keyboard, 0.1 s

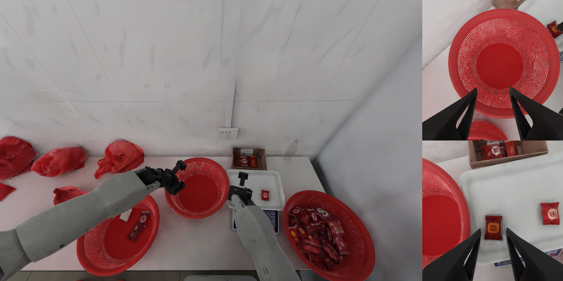R 140 782 332, 13 87 48, 97 0 -25, 47. L -156 722 359, 35 87 35, 71 0 -71, 61. Base. Camera 912, 0 75 66, 100 0 0

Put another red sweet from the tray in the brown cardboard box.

R> a1 w1
